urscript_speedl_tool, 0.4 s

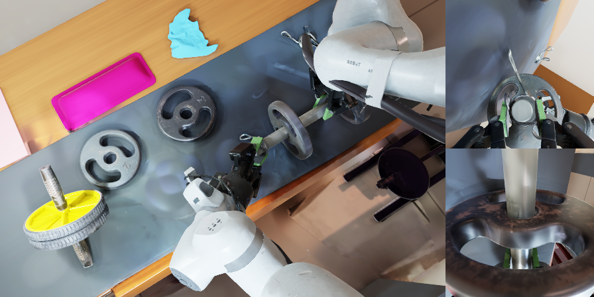R 235 933 343, -3 95 -31, 52 -25 -81, 28. L 81 930 246, 43 40 81, -27 -80 54, 38. Camera 1005, 0 97 26, 100 0 0

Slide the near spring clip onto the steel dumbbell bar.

speedl(in_tool([0.000, -0.001, -0.002, 0.00, 0.00, 0.00]), a=5) # right
rq_move(255) # right
speedl(in_tool([-0.017, -0.001, 0.029, 0.03, 0.14, 0.02]), a=5) # left
rq_move(255) # left
